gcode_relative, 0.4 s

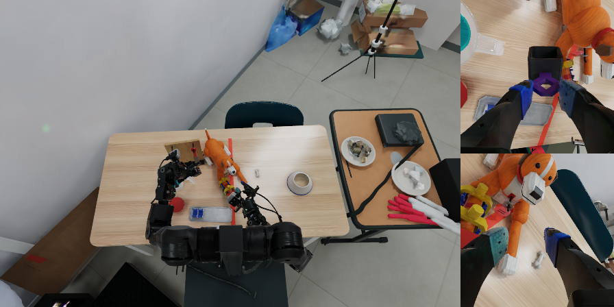R 304 -39 128, 91 30 -30, 42 -59 69, 33. L 349 170 184, 36 -30 -88, 29 -86 42, 24. Camera -122 -6 1276, 46 1 -89, -2 -100 -1

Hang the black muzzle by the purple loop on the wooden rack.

T1 G91 G1 X8.6 Y-57.7 Z-8.5 A-2.3 B7.4 C-7.0 S32.4
T2 G91 G1 X5.5 Y31.8 Z8.9 A9.5 B2.0 C-3.4 S0.0
